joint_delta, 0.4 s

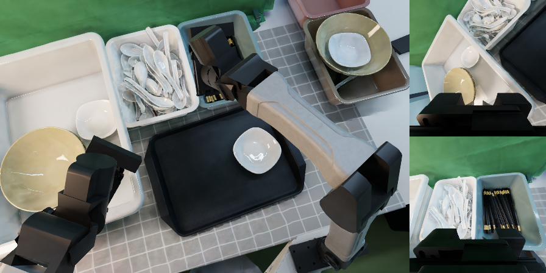R joints 25 117 108 -41 9 24, 473 -91 160, 64 13 -76, 2 -99 -14, 25. L joints -33 77 70 -52 -25 16, 287 216 188, 61 11 -79, -50 -71 -49, 21. Camera 154 -12 766, 30 -7 -95, -26 -97 -1

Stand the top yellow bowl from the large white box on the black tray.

R540562598458508437499 L539477485480481595499
